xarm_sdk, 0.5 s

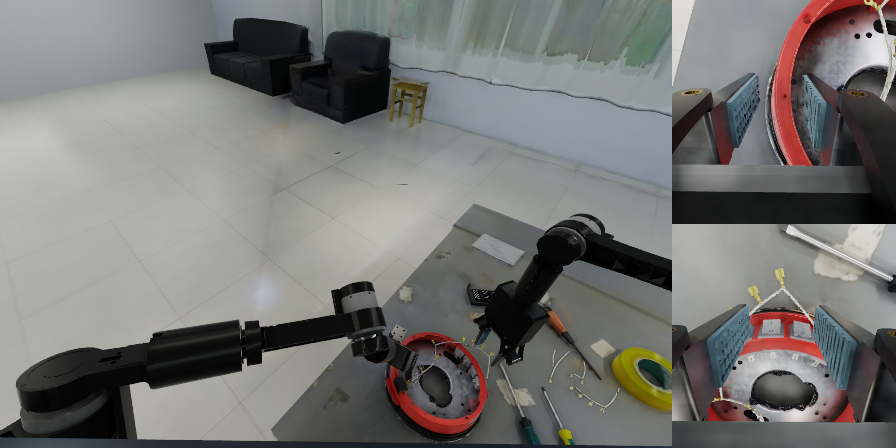R 456 -372 108, 0 0 -100, -94 -33 0, 47. L 470 -159 76, 42 -31 -85, -54 -84 4, 32. Base. Camera 103 -1 793, 77 0 -64, 1 -100 1
right.set_servo_cartesian([456.2, -371.7, 107.7, 179.9, -0.2, -70.5])
right.set_gripper_position(471)
left.set_servo_cartesian([469.8, -159.1, 75.6, 177.5, -31.2, -31.6])
left.set_gripper_position(325)
base.move(0.0, 0.0, 0.0)

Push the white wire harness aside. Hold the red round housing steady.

right.set_servo_cartesian([454.6, -373.1, 68.0, 179.5, 0.0, -69.0])
right.set_gripper_position(194)
left.set_servo_cartesian([469.7, -160.2, 75.9, 177.4, -31.3, -31.6])
left.set_gripper_position(56)
